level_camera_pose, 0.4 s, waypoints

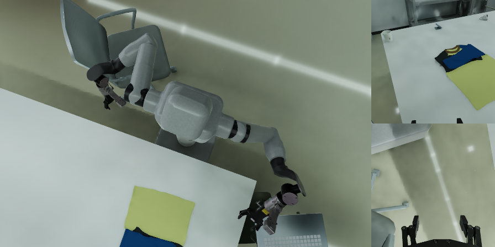R -458 1353 365, 0 96 -28, -61 -22 -76, 71. L 285 1099 -278, -58 56 -59, -72 -3 69, 71. Camera 1367, 0 99 17, 100 0 0
R385838341500596472439478424071 L571775180442556441428497569071

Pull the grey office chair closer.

R402846369518598507468513406071
